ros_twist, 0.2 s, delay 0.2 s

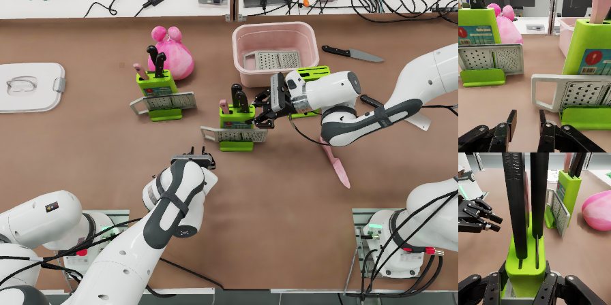R 384 -35 172, 2 80 -59, 100 -3 0, 49. L 277 146 102, 84 -1 -54, -2 -100 -1, 32. Camera -45 29 1035, 32 1 -95, -1 -100 -1

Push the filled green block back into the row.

right_twist: {linear: {x: 0.081, y: 0.001, z: 0.000}, angular: {x: -0.01, y: -0.01, z: 0.00}}
right_gripper: {position: 0.008}
left_twist: {linear: {x: 0.000, y: 0.000, z: 0.000}, angular: {x: 0.00, y: 0.00, z: 0.00}}
left_gripper: {position: 0.032}
